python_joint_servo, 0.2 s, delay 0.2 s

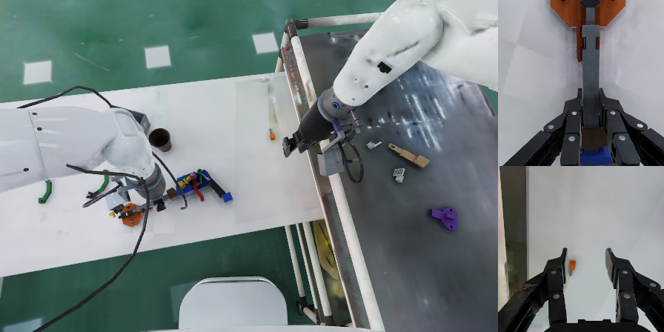R joints 113 -62 -101 79 -94 -69 -57, 391 -163 182, 2 10 -99, -31 95 9, 41. L joints -87 68 99 -74 120 68 94, 284 237 30, -5 13 -99, 92 40 0, 16. Camera 138 0 809, 32 -6 -95, -2 -100 5
right.servo_j([1.972, -1.086, -1.761, 1.372, -1.645, -1.198, -0.988])
right.gripper.move(0.041)
left.servo_j([-1.511, 1.184, 1.726, -1.299, 2.102, 1.195, 1.646])
left.gripper.move(0.016)

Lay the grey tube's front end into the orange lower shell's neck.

right.gripper.move(0.042)
left.servo_j([-1.499, 1.217, 1.733, -1.250, 2.106, 1.193, 1.660])
left.gripper.move(0.000)
